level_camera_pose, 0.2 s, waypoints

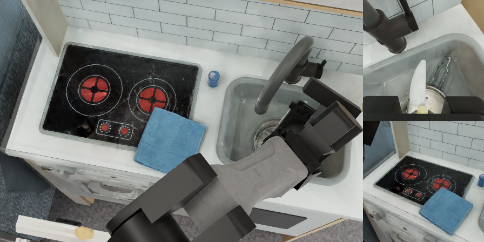R 189 849 255, 19 79 58, 84 18 -52, 15. Camera 905, 0 95 33, 100 0 0
R547712314519579558584518448015

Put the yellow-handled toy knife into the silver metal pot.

R548712316520578559584518449008
